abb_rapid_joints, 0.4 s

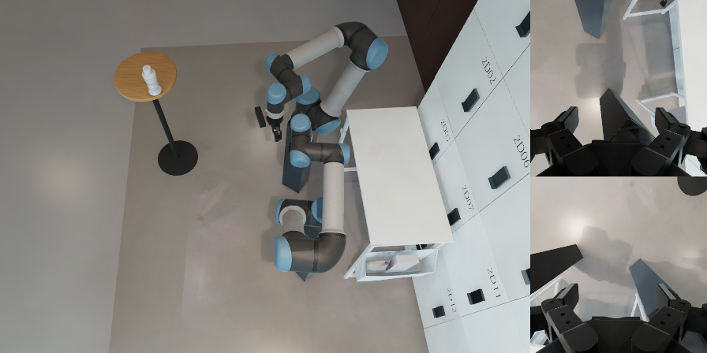R joints -203 -116 116 -90 -91 18, 196 -49 313, 1 -1 -100, 21 -98 1, 85. L joints -226 -132 125 -88 -100 2, 59 78 305, -18 -6 -98, -97 19 17, 85. Camera 301 950 1838, -3 -45 -89, -100 7 0
T_ROB_R: MoveAbsJ [-203.2,-116.5,116.4,-90.1,-91.1,18.2], vmax, fine, tool0;
T_ROB_R: g_MoveTo 84.9;
T_ROB_L: MoveAbsJ [-226.1,-132.0,125.3,-88.1,-99.9,2.3], vmax, fine, tool0;
T_ROB_L: g_MoveTo 85.0;

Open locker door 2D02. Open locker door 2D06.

T_ROB_L: MoveAbsJ [-239.7,-141.2,131.3,-86.5,-105.9,-6.8], vmax, fine, tool0;
